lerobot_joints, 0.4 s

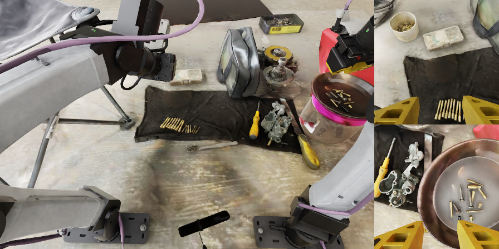R joints -22 102 110 -87 -5 -30, 335 -349 237, 21 0 -98, 14 -99 3, 30. L joints -25 70 62 -34 -13 -9, 337 112 240, 76 -11 -64, -16 -99 -2, 39. Camera -106 25 567, 61 3 -79, 3 -100 -1
{"right_j1.pos": -21.6, "right_j2.pos": 101.8, "right_j3.pos": 109.9, "right_j4.pos": -86.5, "right_j5.pos": -4.6, "right_j6.pos": -29.6, "right_grip.pos": 32, "left_j1.pos": -25.0, "left_j2.pos": 69.5, "left_j3.pos": 62.5, "left_j4.pos": -34.1, "left_j5.pos": -12.8, "left_j6.pos": -9.2, "left_grip.pos": 42}

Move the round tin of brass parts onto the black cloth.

{"right_j1.pos": -23.4, "right_j2.pos": 112.9, "right_j3.pos": 116.0, "right_j4.pos": -87.9, "right_j5.pos": 0.2, "right_j6.pos": -40.9, "right_grip.pos": 15, "left_j1.pos": -21.1, "left_j2.pos": 96.3, "left_j3.pos": 73.9, "left_j4.pos": -17.8, "left_j5.pos": -12.4, "left_j6.pos": -10.2, "left_grip.pos": 38}
